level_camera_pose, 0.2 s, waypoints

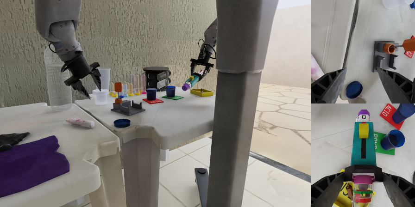R 241 138 1086, -38 91 -19, -82 -23 52, 56. L -234 149 694, 28 91 31, 57 -42 71, 53. Camera 254, 0 27 96, 100 1 0
R560534521462591481418477552056 L441537423528591531557458571053

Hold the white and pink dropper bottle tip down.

R562537525463592486418475551040 L432542415524596512551477583054
